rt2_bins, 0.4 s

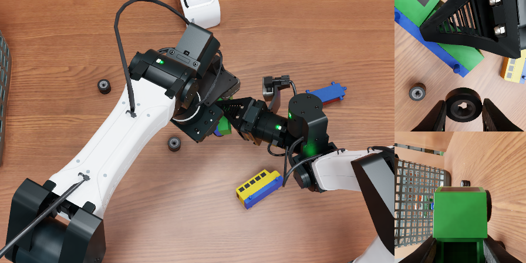R 352 -16 109, 49 83 -26, 1 -31 -95, 32. L 299 24 165, 4 -32 -95, -70 -68 20, 27. Camera 24 60 916, 33 -3 -94, -4 -100 2

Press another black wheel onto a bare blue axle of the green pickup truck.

0 128 128 128 128 128 128 255 130 124 122 127 129 129 193
